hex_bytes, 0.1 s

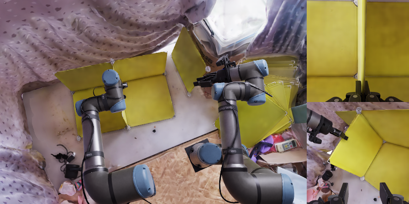R 222 1086 402, -80 59 3, 47 60 64, 48. L -210 1263 419, -6 99 12, -97 -3 -23, 5. Camera 1606, 0 96 26, 100 0 0

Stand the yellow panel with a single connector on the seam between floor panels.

8008398077CA7F77FE7297F18017DB7FE7EE7FDA79
